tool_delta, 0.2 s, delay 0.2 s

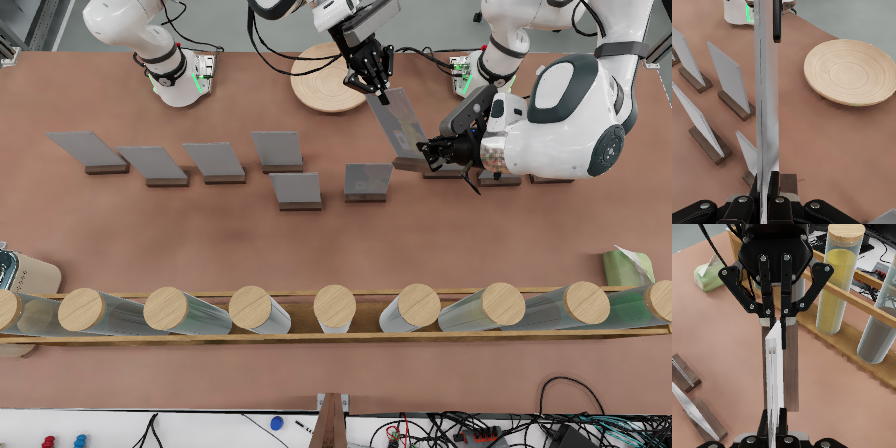R 103 623 516, 51 71 -50, -70 0 -71, 7. L 188 675 434, -51 71 49, 69 0 72, 7. Camera 1046, 0 94 35, 100 0 0

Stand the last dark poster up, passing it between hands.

R484469499504490490493 L502501482501500499552
